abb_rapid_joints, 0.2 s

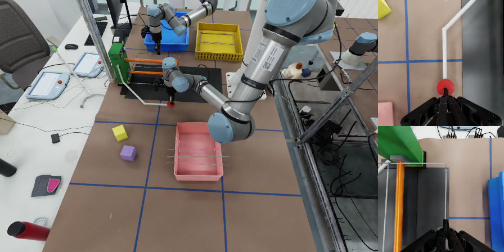R joints 49 -40 71 -89 122 52, 645 -172 131, 0 0 -100, -3 -100 0, 4. L joints -42 -119 -90 -99 -118 -57, 509 256 62, 1 0 -100, -3 -100 0, 0. Camera 386 1100 1007, 1 -58 -82, -100 -4 2
T_ROB_R: MoveAbsJ [49.1,-40.2,71.3,-88.6,122.1,52.3], vmax, fine, tool0;
T_ROB_R: g_MoveTo 3.7;
T_ROB_L: MoveAbsJ [-42.0,-119.3,-90.1,-99.3,-117.8,-57.2], vmax, fine, tool0;
T_ROB_L: g_MoveTo 0.1;

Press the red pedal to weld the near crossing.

T_ROB_R: MoveAbsJ [49.1,-40.3,71.6,-88.7,122.1,52.3], vmax, fine, tool0;
T_ROB_R: g_MoveTo 0.0;
T_ROB_L: MoveAbsJ [-42.6,-119.0,-92.3,-97.0,-118.2,-56.6], vmax, fine, tool0;
T_ROB_L: g_MoveTo 0.0;
